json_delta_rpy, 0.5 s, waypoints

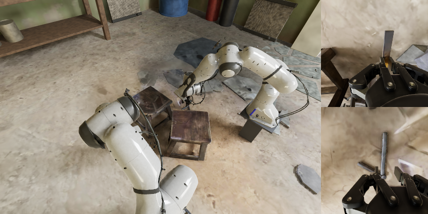R 526 -314 66, 0 0 -100, 99 -16 0, 48. L 491 295 120, 12 -25 -96, 88 48 -2, 19. Camera -89 596 1214, 48 -47 -74, -69 -72 0

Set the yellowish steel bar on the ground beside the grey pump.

{"right": {"position": {"x": 0.2, "y": 0.2, "z": 0.2}}, "left": {"position": {"x": -6.8, "y": 1.3, "z": -79.3}, "rotation": {"roll": 0.8, "pitch": -0.4, "yaw": -2.7}, "grip": 0.08}}
